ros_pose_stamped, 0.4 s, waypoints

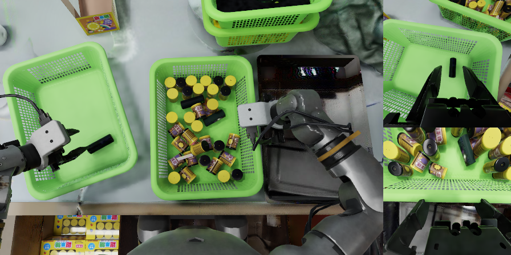R 286 -164 73, -2 22 -98, 100 7 -1, 82. L 238 259 117, 41 -51 -76, -83 -55 -7, 39. Camera 145 9 708, 21 -1 -98, 0 -100 1
right_pose: {position: {x: 0.2859, y: -0.1636, z: 0.0727}, orientation: {x: -0.678, y: -0.727, z: -0.072, w: 0.082}}
right_gripper: {position: 0.0818}
left_pose: {position: {x: 0.2384, y: 0.2590, z: 0.1175}, orientation: {x: 0.821, y: -0.453, z: 0.321, w: 0.133}}
left_gripper: {position: 0.0390}

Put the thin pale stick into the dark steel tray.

right_pose: {position: {x: 0.2813, y: -0.1613, z: 0.1214}, orientation: {x: -0.675, y: -0.731, z: -0.066, w: 0.073}}
right_gripper: {position: 0.0801}
left_pose: {position: {x: 0.2384, y: 0.2589, z: 0.1175}, orientation: {x: 0.821, y: -0.453, z: 0.321, w: 0.133}}
left_gripper: {position: 0.0388}
